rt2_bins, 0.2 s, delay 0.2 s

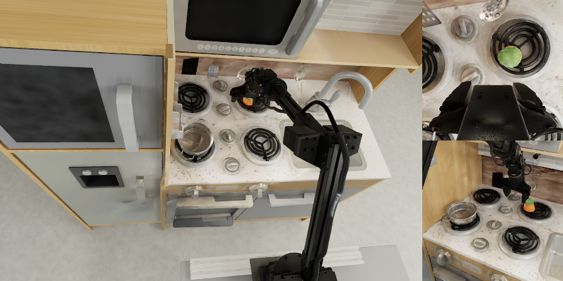R 472 9 159, 34 -4 -94, -15 -99 -1, 55. Camera 3 250 767, 47 -18 -86, -9 -98 16

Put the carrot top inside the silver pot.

0 131 125 128 128 126 127 2
